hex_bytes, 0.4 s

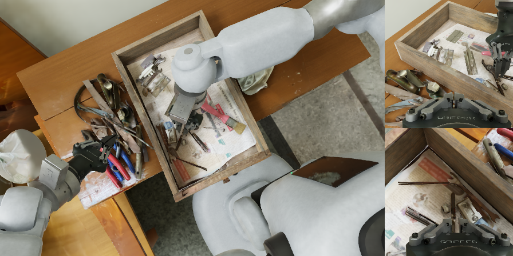R -30 863 134, -13 94 -32, -93 0 38, 11. L -201 759 109, 37 71 60, 85 0 -53, 4. Camera 906, 0 99 17, 100 0 0

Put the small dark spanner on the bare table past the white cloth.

7F47FF834800800800E1A800800800800800800F60
